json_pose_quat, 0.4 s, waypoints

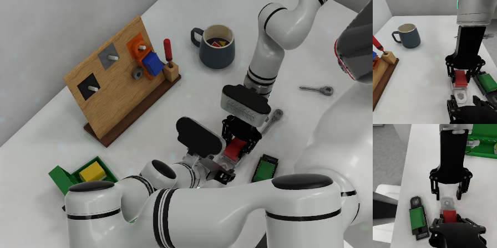R 240 -8 41, -5 33 -94, 100 7 -2, 33. L 236 54 44, 4 -57 -82, -100 -7 0, 48. Camera -31 463 1079, 33 -37 -87, -75 -66 0
{"right": {"position": [0.240, -0.008, 0.041], "rotation": [0.131, -0.675, -0.718, -0.106], "gripper": 0.033}, "left": {"position": [0.236, 0.054, 0.044], "rotation": [0.206, 0.698, -0.650, 0.218], "gripper": 0.048}}

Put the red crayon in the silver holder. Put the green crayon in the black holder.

{"right": {"position": [0.240, -0.007, 0.037], "rotation": [0.129, -0.675, -0.717, -0.120], "gripper": 0.045}, "left": {"gripper": 0.047}}
